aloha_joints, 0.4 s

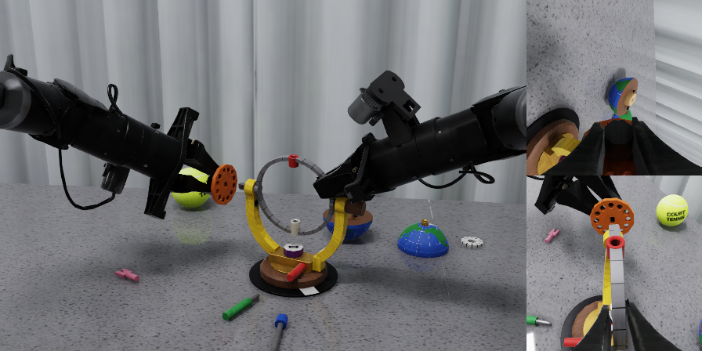R joints 11 101 -78 72 53 -100, 419 -66 134, 36 80 -48, 93 -35 12, 8. L joints -12 106 -79 -62 33 -26, 476 87 111, 56 -63 -53, 53 -22 82, 18. Camera -311 -83 391, 94 12 -32, 13 -99 0
[-0.213, 1.843, -1.385, -1.085, 0.578, -0.457, 0.18, 0.186, 1.768, -1.354, 1.256, 0.919, -1.747, 0.08]

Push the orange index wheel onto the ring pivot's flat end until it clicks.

[-0.257, 1.816, -1.351, -1.059, 0.494, -0.498, 0.00, 0.200, 1.743, -1.316, 1.269, 0.868, -1.807, 0.00]
